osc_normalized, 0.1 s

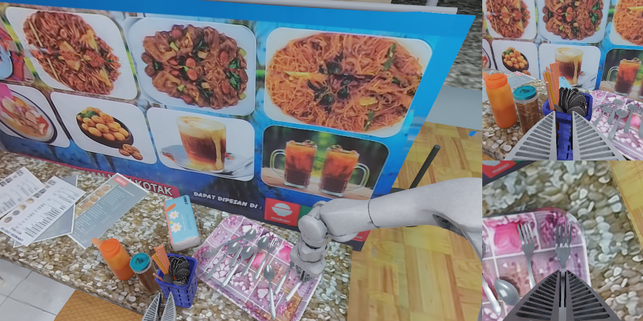R 448 -135 57, 1 0 -100, -70 -72 -1, 6. L 336 271 199, 93 3 -37, 4 -100 1, 21. Camera 20 46 1029, 71 1 -70, -1 -100 -3

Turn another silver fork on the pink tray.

[0.013, -0.003, -0.035, 0.001, -0.006, 0.059, 1.00, 0.000, 0.000, 0.000, 0.000, 0.000, 0.000, 0.64]
